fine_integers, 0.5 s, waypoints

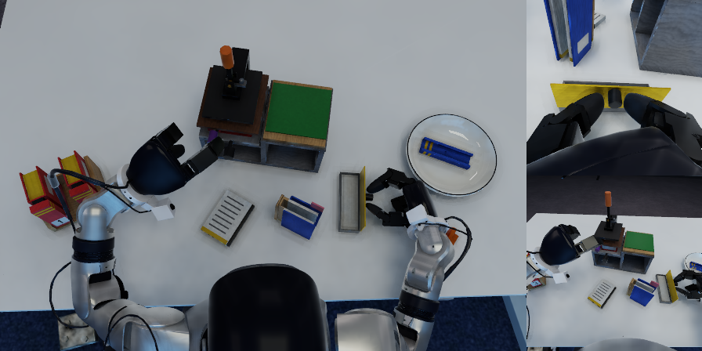R 256 -215 41, 23 86 -46, 97 -18 15, 20, tips -12 71 128, -13 99 126, -49 43 59. L 311 100 169, 68 -53 -51, -14 -78 61, 79, tips 15 36 127, 15 128 136, 46 40 57. Camera 1 0 849, 36 -1 -93, -2 -100 0
25645,-21460,4081,-16867,-15461,-11786,2013,-1235,7075,12801,-1285,9894,12587,-4907,4310,5939,31068,10012,16937,22665,1508,9743,7923,1485,3634,12712,1490,12800,13572,4575,3998,5740

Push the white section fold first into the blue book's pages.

25675,-21541,4237,-16874,-15490,-11848,3551,-1307,6576,12918,-1365,10175,12660,-4907,4310,5939,26965,7067,10813,25809,-3297,9720,8643,1498,3591,12706,1511,12902,13562,4575,3998,5739
